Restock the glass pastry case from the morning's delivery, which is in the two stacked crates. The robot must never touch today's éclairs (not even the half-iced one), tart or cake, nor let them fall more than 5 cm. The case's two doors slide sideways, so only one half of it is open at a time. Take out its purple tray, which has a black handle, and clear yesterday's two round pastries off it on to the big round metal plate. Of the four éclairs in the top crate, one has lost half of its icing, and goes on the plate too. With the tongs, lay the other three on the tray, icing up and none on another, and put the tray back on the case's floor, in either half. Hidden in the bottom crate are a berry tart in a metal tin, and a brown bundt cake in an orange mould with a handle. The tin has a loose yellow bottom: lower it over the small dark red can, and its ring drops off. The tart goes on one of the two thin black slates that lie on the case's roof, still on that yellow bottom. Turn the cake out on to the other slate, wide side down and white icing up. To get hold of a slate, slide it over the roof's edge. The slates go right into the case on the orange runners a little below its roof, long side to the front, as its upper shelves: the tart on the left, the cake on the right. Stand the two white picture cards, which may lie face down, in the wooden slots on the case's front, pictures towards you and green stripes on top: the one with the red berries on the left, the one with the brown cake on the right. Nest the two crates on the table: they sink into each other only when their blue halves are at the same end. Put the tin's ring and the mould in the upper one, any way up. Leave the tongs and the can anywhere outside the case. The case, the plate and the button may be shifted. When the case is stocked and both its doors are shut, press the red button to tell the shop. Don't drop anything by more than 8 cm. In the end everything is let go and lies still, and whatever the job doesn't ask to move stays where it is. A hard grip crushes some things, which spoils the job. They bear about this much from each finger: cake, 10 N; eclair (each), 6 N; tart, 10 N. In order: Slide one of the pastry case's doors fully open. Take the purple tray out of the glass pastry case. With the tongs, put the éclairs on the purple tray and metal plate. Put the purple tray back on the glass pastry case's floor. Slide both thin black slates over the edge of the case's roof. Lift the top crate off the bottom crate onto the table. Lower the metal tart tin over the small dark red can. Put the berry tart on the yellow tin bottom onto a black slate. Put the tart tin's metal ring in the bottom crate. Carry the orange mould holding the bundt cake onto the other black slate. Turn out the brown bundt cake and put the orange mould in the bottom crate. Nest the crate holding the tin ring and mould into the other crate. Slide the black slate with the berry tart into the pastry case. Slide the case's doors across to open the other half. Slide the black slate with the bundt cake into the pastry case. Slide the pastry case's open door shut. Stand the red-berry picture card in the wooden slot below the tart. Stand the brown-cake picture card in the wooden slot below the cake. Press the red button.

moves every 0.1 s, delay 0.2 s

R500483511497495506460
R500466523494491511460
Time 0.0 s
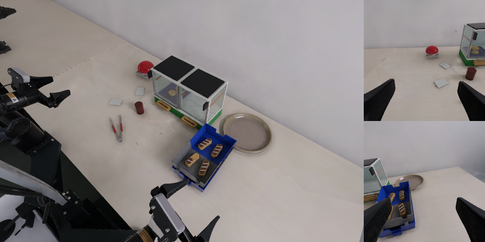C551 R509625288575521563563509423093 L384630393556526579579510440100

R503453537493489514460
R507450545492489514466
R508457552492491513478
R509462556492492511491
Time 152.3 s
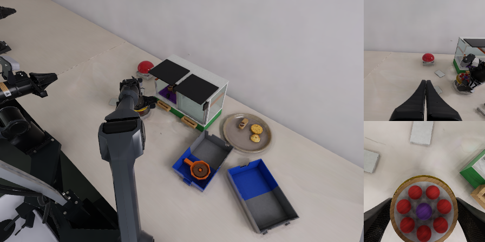C551 R450671402494589544599500514098 L385618393560524577579502438000

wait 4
R500498503507500501500
R501496506514500502500
R501492507520500503500
R501488507522500503500
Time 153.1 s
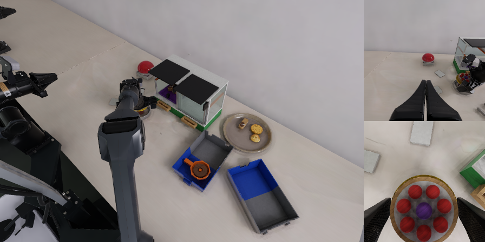C551 R450671402492586551599500514099 L385618393560524577579502438000

R501484503523500503500
R500481500523500504500
R500485500516500503500
R501489501509500502500
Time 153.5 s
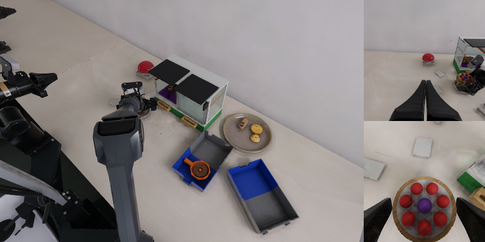C551 R450667402490571569599501514099 L385618393560524577579502438000

R501494501503500501500
R501496501
R501498500
hold
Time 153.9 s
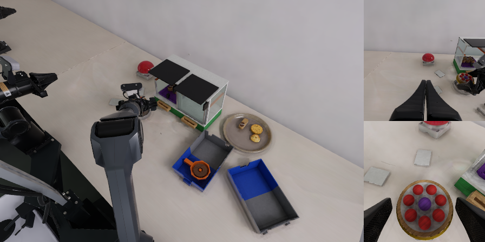C551 R449666402489568573599501514099 L385618393560524577579502438000

hold
hold
hold
hold
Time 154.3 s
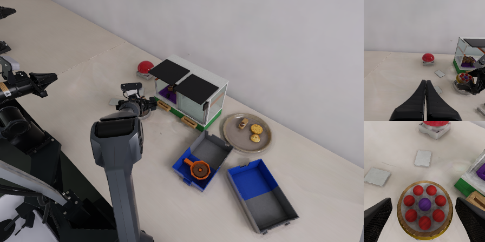C551 R449665403489568573599501514099 L385618393560524577579502438000

hold
R501500500501500500495
R500500500500500500495
R500500501500500500492
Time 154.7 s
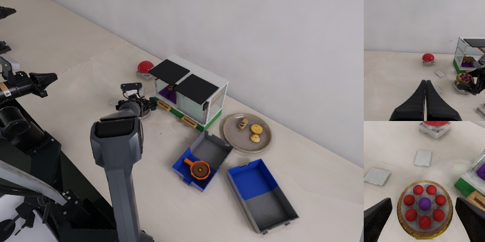C551 R449665402489568573599501514097 L385618393560524577579502438000

R500500501500500500492
R500500501500500500492
R500500501500500500492
R500499501500500500492
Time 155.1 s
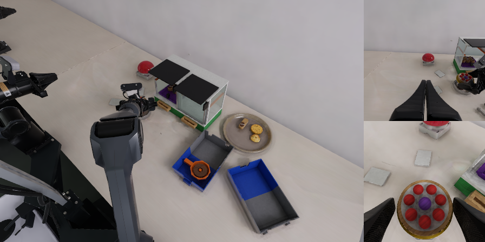C551 R449665402489568573599501514085 L385618393560524577579502438000

R500500501500500500492
R500500500500500500494
R500500500500500500495
hold
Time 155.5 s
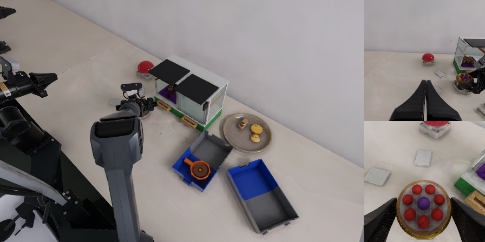C551 R449665402489568573599501514080 L385618393560524577579502438000

hold
R500500500500500500506
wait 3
R500490500
R501480499
R506466493
R510454489501501500500
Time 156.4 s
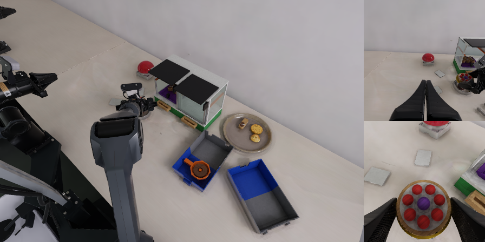C551 R449665402489568572599501514080 L385618393560524577579502438000

R514449483502502500500
R519452477500503500500
R521458472499504500500
R521460469498504500500
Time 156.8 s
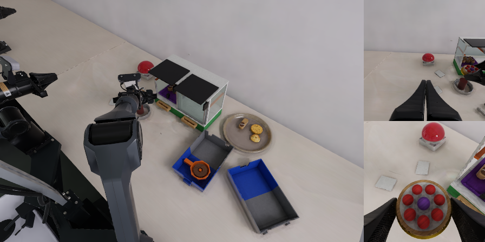C551 R453646397489566574599501513080 L385618393560524577579502438000

R520459470498504500500
R520458471499504499500
R520457485499504499500
R521456497499504499500
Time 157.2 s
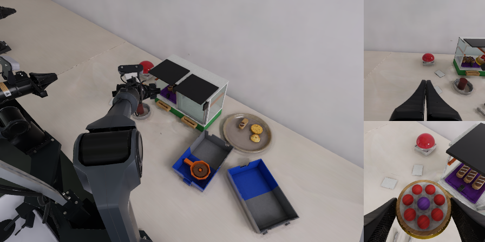C551 R458631389492566574600501509080 L385618393560524577579502438000

R523467515499505500500
R525475526500506500500
R522487526499505500500
R523499528498505500500
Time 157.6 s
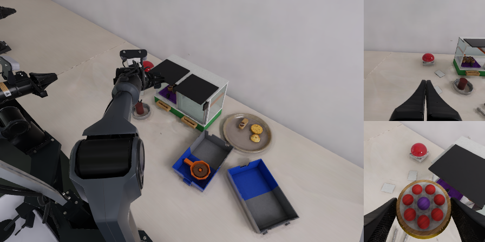C551 R464619393495566575600501505080 L385618393560524577579502438000

R526502529498505500500
R524502526499505500500
R526502525499505500500
R525501523499505500500
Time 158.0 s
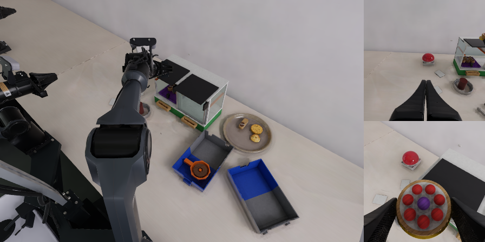C551 R472619404500566575600501500080 L385618393560524577579502438000

R523501520499505500500
R521503516499504500500
R518503512499504500500
R516503510499503500500
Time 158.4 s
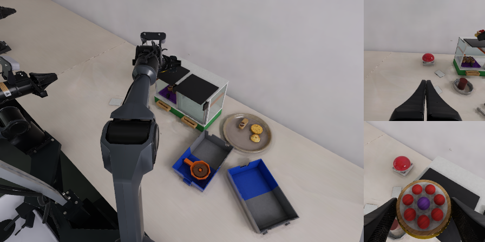C551 R477619410502567574600501496080 L385618393560524577579502438000

R514503508499503500500
R511502505
R510502504
R510502504
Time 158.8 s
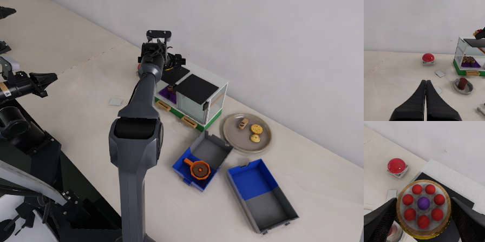C551 R481619414504567574600501494080 L385618393560524577579502438000

R511502505500502500500
R511502505
R509502504500502500500
R506502502
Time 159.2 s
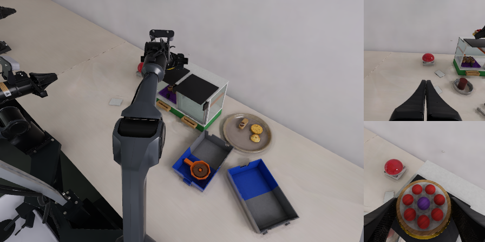C551 R484620415505567574600501492080 L385618393560524577579502438000

R504501501
R504501500
R503501500
R503501500
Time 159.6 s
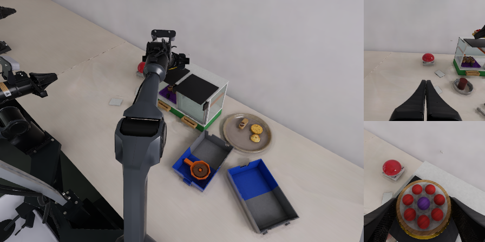C551 R485620415505567574600501492080 L385618393560524577579502438000

R503501500
R503501500
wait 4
R499504500
R499507500
R499509500
R499509500
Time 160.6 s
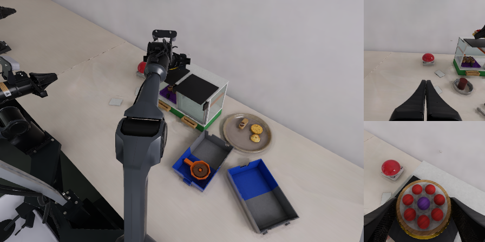C551 R485622415506568573600501491080 L385618393560524577579502438000

R499507501
R499504501
R499503501
R499503501
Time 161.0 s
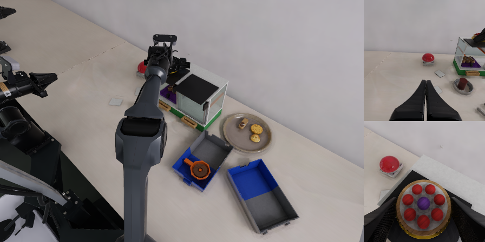C551 R485625415505569573600501491080 L385618393560524577579502438000

hold
R500498501
R499498500
R499497500
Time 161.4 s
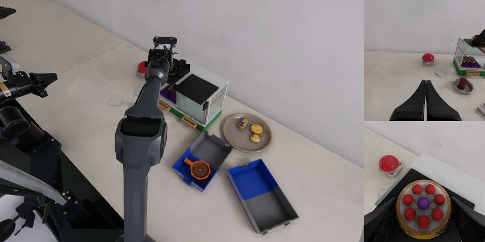C551 R485626415506568573600501491080 L385618393560524577579502438000

R499497500
R499497500
R499498500
R499498500
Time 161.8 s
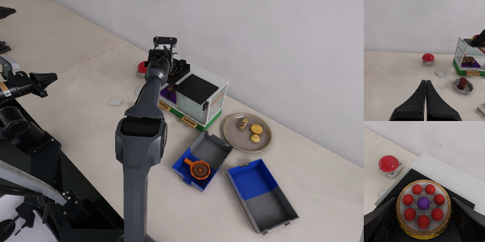C551 R485627415506568573600501491080 L385618393560524577579502438000

R499498500
R500498500
hold
hold
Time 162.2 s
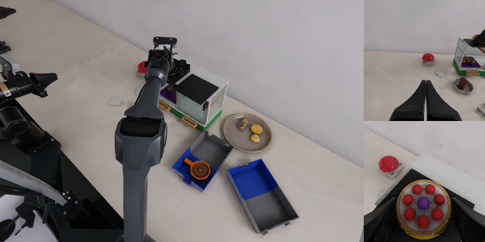C551 R485626415506567574600501491080 L385618393560524577579502438000

hold
hold
R500500500500500500518
R500500500500500500518
R500500500500500500511
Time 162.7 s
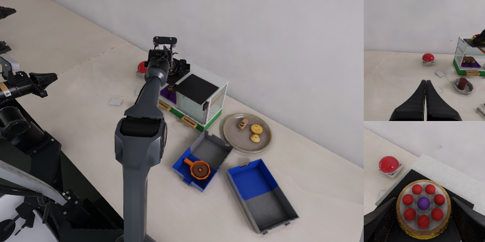C551 R485626415506567574600501491085 L385618393560524577579502438000

hold
R500503500
R500503500
R500502500
R500502500
R500502500
R500502500
R499493492
R498483484499500500500
R495475475498500500500
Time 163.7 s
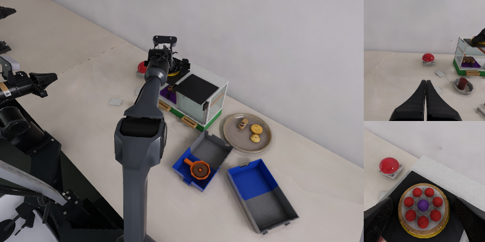C551 R485625415506567574600501491096 L385619393560524577579502438000

R493469470
R483480468495498500500
R472494467492496501500
R466505469491494501500
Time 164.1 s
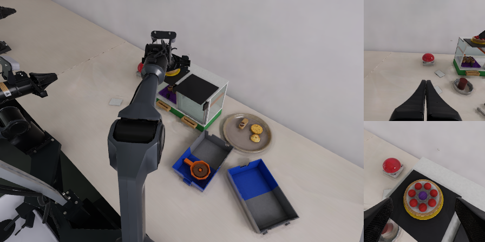C551 R483615406506568573600501492096 L385619393560524577579502438000

R465511468490494501500
R466512467490494501500
R467512467490494501500
R468520476491494500500
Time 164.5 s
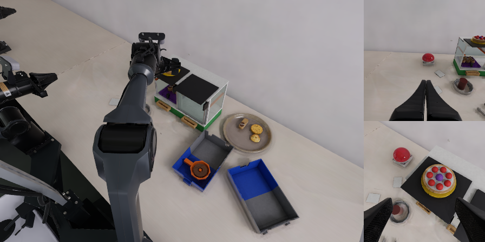C551 R474617398501574568600501497096 L385619393560524577579502438000

R468528486491494500500
R470533492492494500500
R475538500493495500500
R479544507494496499500
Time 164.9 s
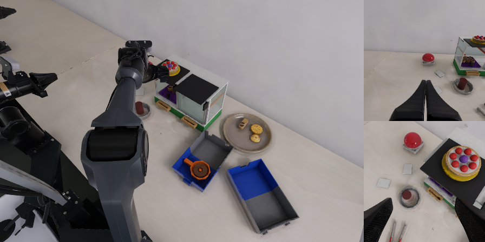C551 R463622392497579562600501504096 L385619393560524577579502438000

R481544512495496499500
R483544514496496500500
R484542516497497500500
R486535517499497500500
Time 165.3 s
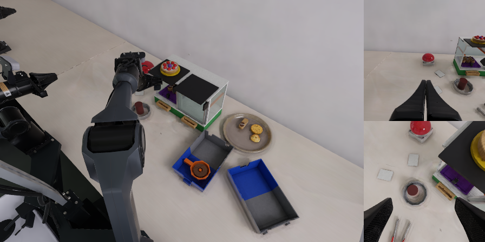C551 R458637394495583555600500508096 L385619393560524577579502438000

R485533516
R486530514500497500500
R487526512
R489521510500498500500
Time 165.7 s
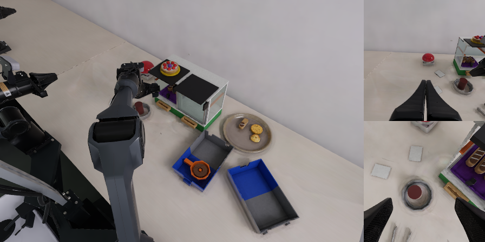C551 R454650398494585553599500511096 L385619393560524577579502438000

R491517508
R492514507500498500500
R493511506
R495508504
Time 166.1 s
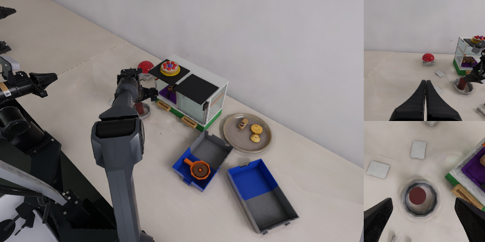C551 R452656400494585552599500512096 L385619393560524577579502438000

R495507504
R494506504
R494508504
R494508504500498500500
